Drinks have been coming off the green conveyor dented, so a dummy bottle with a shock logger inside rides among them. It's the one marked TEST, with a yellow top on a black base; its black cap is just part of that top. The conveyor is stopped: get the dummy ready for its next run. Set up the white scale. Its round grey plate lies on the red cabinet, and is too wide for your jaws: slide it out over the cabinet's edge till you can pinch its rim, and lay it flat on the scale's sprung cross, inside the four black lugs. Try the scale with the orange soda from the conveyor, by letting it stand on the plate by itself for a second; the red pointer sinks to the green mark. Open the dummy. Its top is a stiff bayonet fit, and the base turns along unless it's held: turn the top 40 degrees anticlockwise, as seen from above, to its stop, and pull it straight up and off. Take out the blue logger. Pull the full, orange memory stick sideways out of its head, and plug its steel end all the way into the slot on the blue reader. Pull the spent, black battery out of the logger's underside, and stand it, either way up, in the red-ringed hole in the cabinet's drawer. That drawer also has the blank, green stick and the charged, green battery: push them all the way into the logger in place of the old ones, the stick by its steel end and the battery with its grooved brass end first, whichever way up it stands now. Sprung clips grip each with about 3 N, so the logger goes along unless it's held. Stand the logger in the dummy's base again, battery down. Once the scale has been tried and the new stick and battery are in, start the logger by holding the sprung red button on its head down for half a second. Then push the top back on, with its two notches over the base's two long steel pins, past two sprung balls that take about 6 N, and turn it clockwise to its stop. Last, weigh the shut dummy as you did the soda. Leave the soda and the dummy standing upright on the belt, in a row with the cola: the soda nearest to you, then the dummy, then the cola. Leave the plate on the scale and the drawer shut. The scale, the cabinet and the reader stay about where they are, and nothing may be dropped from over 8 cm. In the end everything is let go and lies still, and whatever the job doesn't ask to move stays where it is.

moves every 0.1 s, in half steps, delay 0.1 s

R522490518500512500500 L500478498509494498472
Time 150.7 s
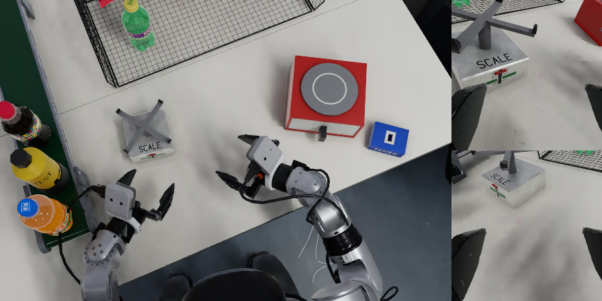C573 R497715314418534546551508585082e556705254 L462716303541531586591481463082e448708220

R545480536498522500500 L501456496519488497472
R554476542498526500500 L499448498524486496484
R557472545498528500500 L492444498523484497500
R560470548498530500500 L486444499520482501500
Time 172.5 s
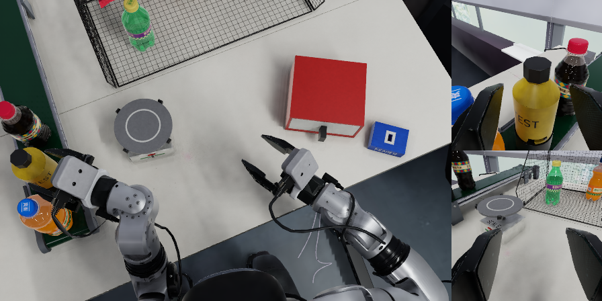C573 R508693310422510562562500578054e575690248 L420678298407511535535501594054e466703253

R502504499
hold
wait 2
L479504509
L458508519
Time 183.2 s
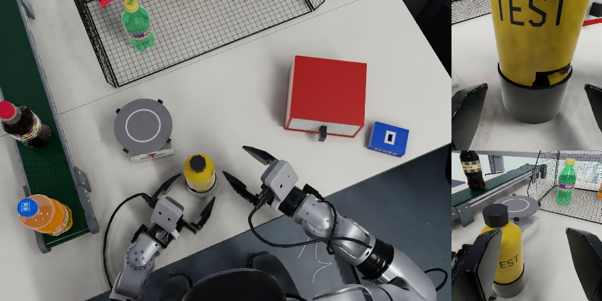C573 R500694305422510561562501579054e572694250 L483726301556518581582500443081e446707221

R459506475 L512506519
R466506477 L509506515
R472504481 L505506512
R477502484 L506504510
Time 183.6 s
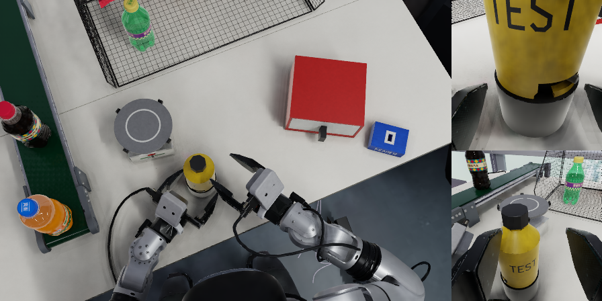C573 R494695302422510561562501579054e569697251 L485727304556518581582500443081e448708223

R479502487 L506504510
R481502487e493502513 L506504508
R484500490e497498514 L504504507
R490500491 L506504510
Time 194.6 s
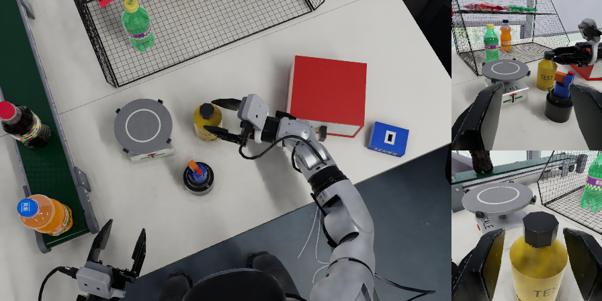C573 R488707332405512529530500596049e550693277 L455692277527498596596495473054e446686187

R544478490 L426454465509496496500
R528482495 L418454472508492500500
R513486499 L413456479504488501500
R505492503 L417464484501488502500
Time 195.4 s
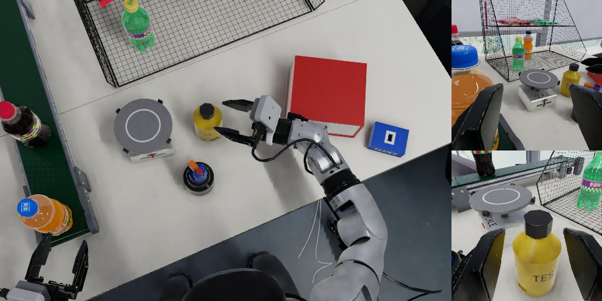C573 R493705331405511530530501595049e555692275 L432682271519497598598495481054e443677185

R504500501 L444486501495484505500
L448488502494484507500
L448488504494484507500
L452488503496486507500
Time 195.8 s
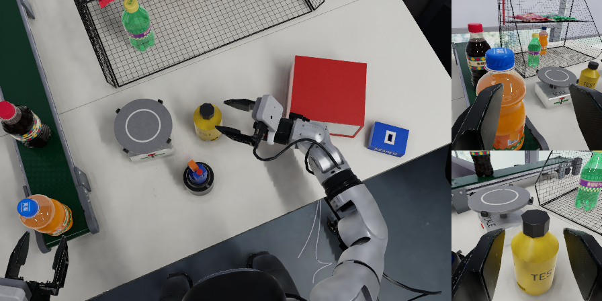C573 R494705331405511531531501595049e555692275 L425681272512502599599496488054e441675186

L458486502497488505500
L463486501499490504500
L465486500499490504500
L467486500499490506500
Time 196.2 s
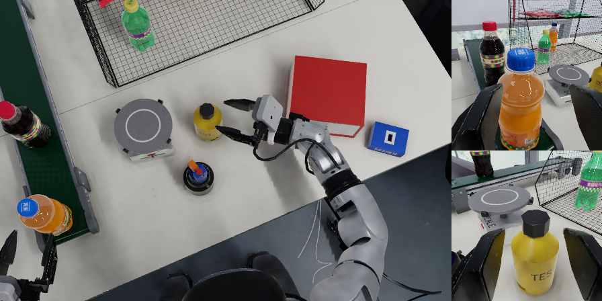C573 R494705331405510531531501595049e555692275 L420681272507505600600497493054e439673187

L469484501499492506500
L471486501499492504500
L476486498499494504500
L480486499501494504500
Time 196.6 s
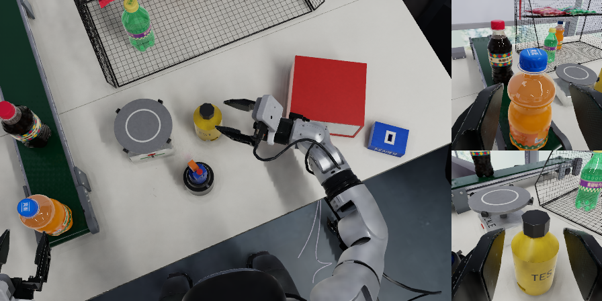C573 R494705331405510531531501595049e555692275 L418681273505506600600498496054e438673188

L484486498501496504500
L484486498
L486486499
L484486498
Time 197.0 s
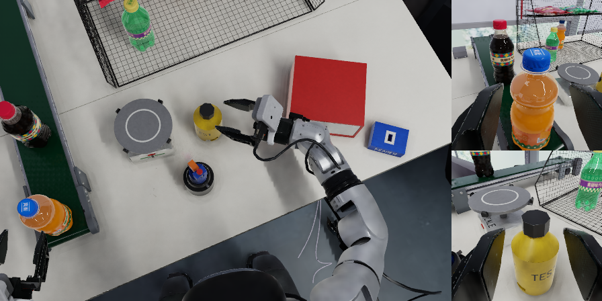C573 R494705331405510531531501595049e555692275 L417681273504507600600499496054e438673188

L488490497
L494494499
L498496500
hold
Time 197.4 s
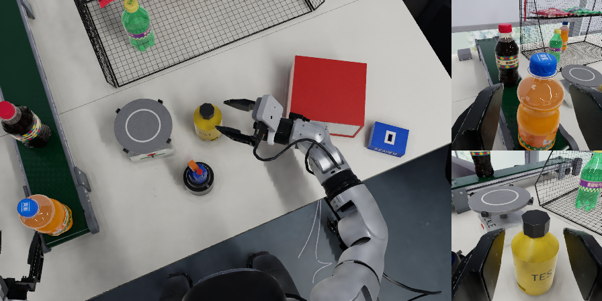C573 R494705331405510531531501595049e555692275 L415679273502506600600500498054e438672188

hold
hold
hold
R512504493499516498486 L511498523
R525510483497532495486 L521498548
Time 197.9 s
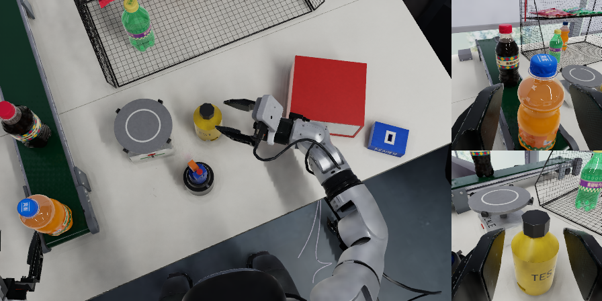C573 R494705331406511532532501595047e556693273 L415679273502506600600500498054e437672188

R530510477497540495491 L521502567
R524502477499540498500 L510510570
R528498480499542498500 L502512550
R530504479499544496500 L495512528
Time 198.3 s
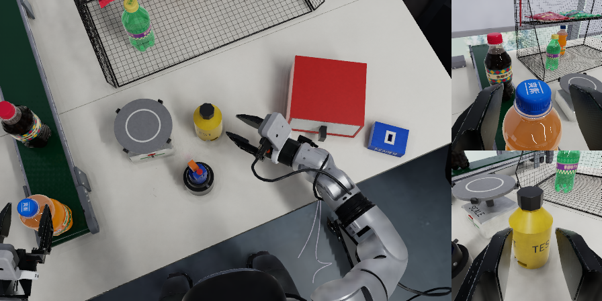C573 R500709327416515552553502585036e564695264 L419678284504505600600502496054e432673194

R532504477499544496500 L496510509499496498460
R534506478499544494500 L499504506500498498460
R534508479499544494500 L498502501500498498460
R534510478500546492500 L500502500500500500468
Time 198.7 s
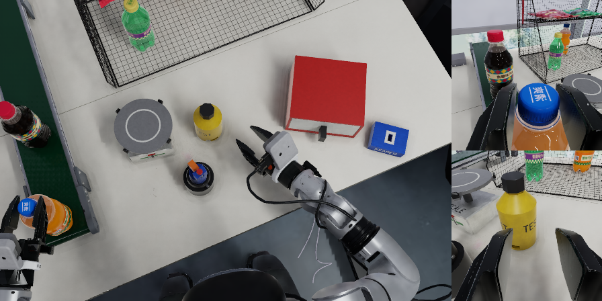C573 R506710323434519573574503567036e567696256 L418679286502506600600500498032e431673197

R535510476499544494500 L500502500500500500468
R533512473498544491500 L500502500500500500468
R533516473498544491500
R534516471498544491500
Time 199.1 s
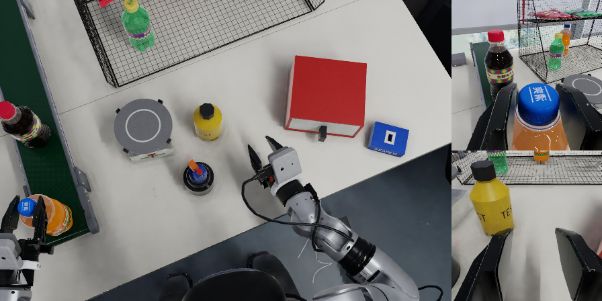C573 R513712319458522588590502543036e567699249 L418679286502506600600500498032e431673197

R543518476496542491500 L503476503502500500490
R548516479492540492500 L505450505504502501490
R562516491487538495500 L524442527519506507490
R573516497483536496500 L542436547538508513490
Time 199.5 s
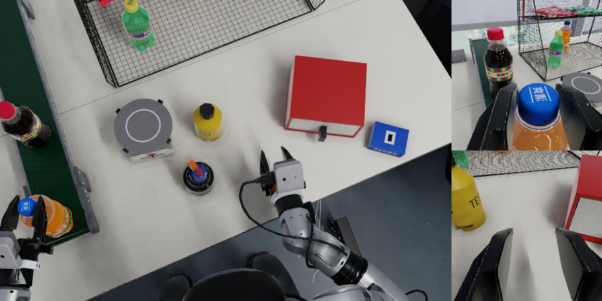C573 R521715316482527595598499519036e565702244 L419678287502508600600500498032e430673198

R581518507480532499500 L550448556545510517490
R582518512478526499500e506496493 L550468549537508515490
R573516512480522499500e505496495 L538476538530506513490
R575516514479522501500 L538478538524506510490
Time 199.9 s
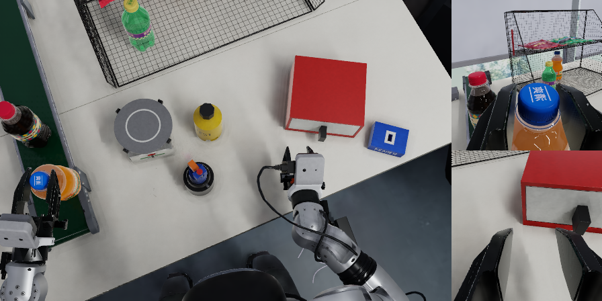C573 R534716318500537593600500500036e566701243 L426670296507487599600508494032e427677205

R579518515477522501500 L539478541522504510490
R578516517477520501500 L541476541520504509490
R550512508485512501500 L546480546513502505490
R523510499492506500500 L551484554507502504490
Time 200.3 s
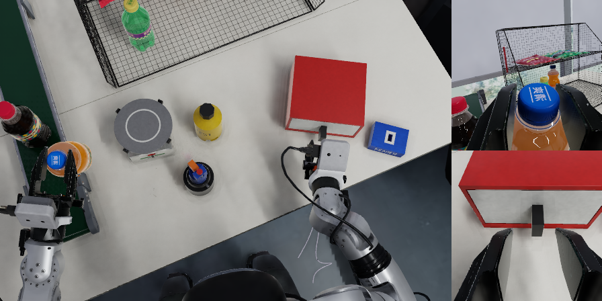C573 R546718321510547588599500489036e567700245 L433668304510477597599513493032e426682214

R507508496 L543488542
R505510495 L543492543496498499490
R505508495 L545494550488496497490
R505508497 L548486547491498496490
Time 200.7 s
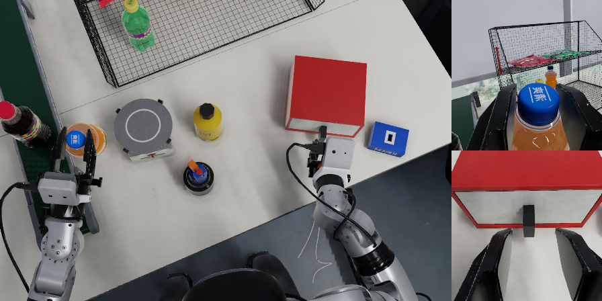C573 R548718322510549587599501488036e568699245 L439668313509479597599513494032e426684224

R503506497 L548496549483498492490
R502504499 L548502555476494490490
L547494551478496490490
L545500550475494492490
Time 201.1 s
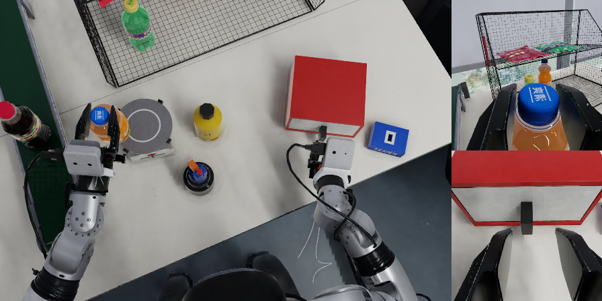C573 R548719321511550586599500487036e568699245 L448668322506491599600507494032e427684236

L541502551475492492490
L545498552478494490490
L523494530487496495490
L507500514
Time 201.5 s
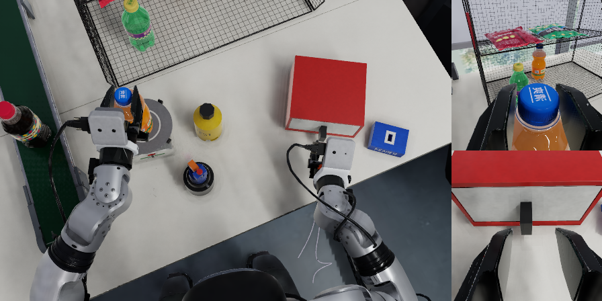C573 R548719321511550586599500487036e568699245 L456671331503507600600501497032e432683248

L500502502
L501494502510500500490
L503486503515500499490
L503482503513500499490
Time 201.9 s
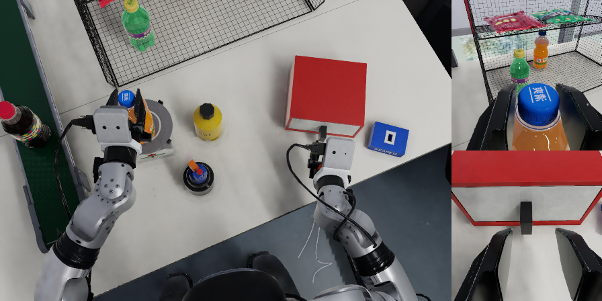C573 R548719321511550586599500487036e568699245 L455677332501512599600501499032e432684249

L504486501510502500490
L506488501510502500490
L506492501510502502490
L505492503508500502490
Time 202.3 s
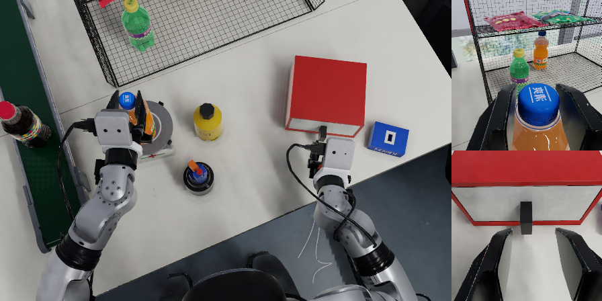C573 R548719321511550586599500487036e568699245 L455678332501510600600500499032e433686248

L505492503508500502490
L503496503506500499490
L504498501506502499490
L504494501506502501522
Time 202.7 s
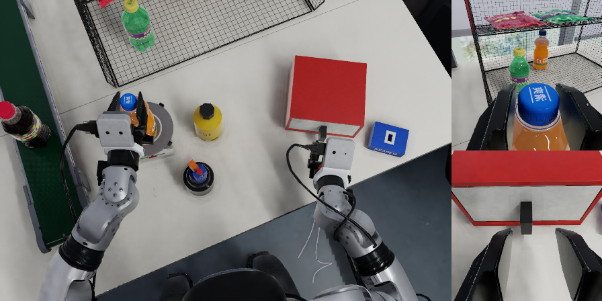C573 R548719321511550586599500487036e568699245 L455680332501509600600500499032e433687248

L506490501506502501522
L503488503504500501519
L505484503
L503484503
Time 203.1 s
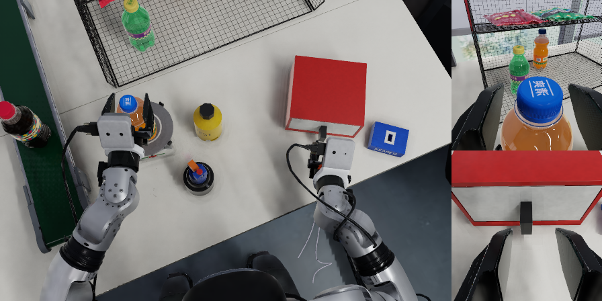C573 R548719321511550586599500487036e568699245 L455681332501509600600500499053e433687247

L506482501506502501500
L504486501
L502488500
L502492500
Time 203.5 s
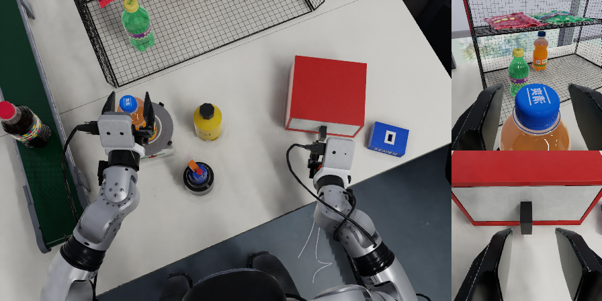C573 R548719321511550586599500487036e568699245 L456680332501507600600501499053e433687247

L502496500
hold
hold
hold
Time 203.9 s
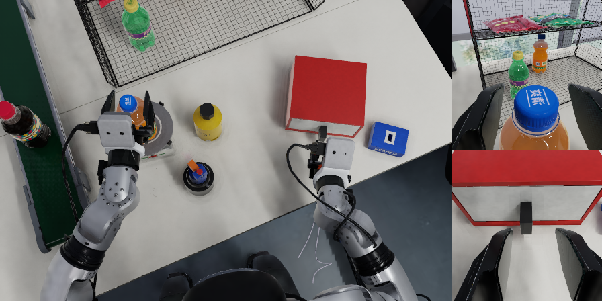C573 R548719321511550586599500487036e567699246 L456679332501506600600501499053e433687248

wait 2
R498518524
R495536546498500500500
R496538550
R501530531
R503518519
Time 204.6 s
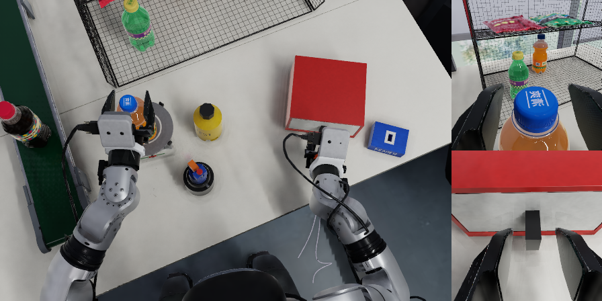C573 R548724328512551585599500487036e565701250 L456679332501506600600501499053e433687248

R499506512500498500464
R498500508502498500464
R497496503502500500478
R501496502502500499488
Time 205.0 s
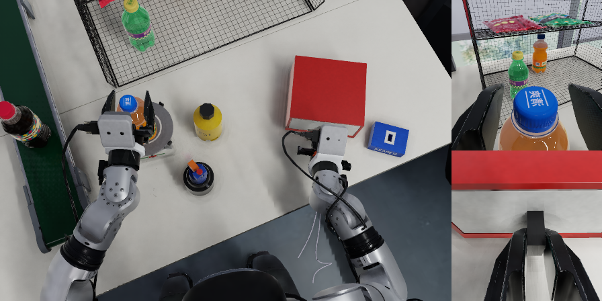C573 R548726329511551585599500488012e564701251 L456679332501506600600501498053e433687248

R501496502502500499488
R501496502502500499488
R501496502
R501496502
R501496502
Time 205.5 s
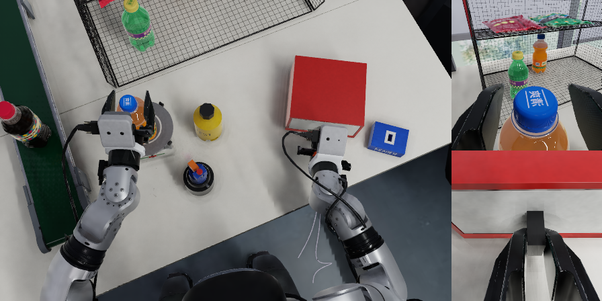C573 R548726329511551585599500488012e564701251 L456679332501506600600501498053e433687247

R501496502
L497500487
L496502476
R497498479 L498500485
R494498455 L498496501
R493500436 L498498508500500498460
